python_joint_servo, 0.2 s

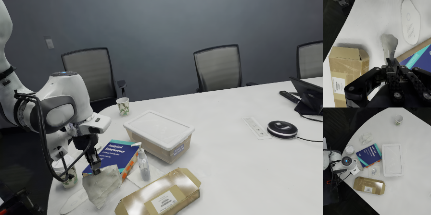R joints -14 13 6 -156 -13 169 24, 387 -36 168, -2 0 -100, 36 93 0, 9. Camera 124 -536 636, 72 52 -45, 54 -84 -10
arm.servo_j([-0.247, 0.223, 0.098, -2.717, -0.220, 2.941, 0.413])
arm.gripper.move(0.009)

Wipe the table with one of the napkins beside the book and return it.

arm.servo_j([-0.251, -0.027, 0.211, -2.733, -0.048, 2.728, 0.382])
arm.gripper.move(0.000)
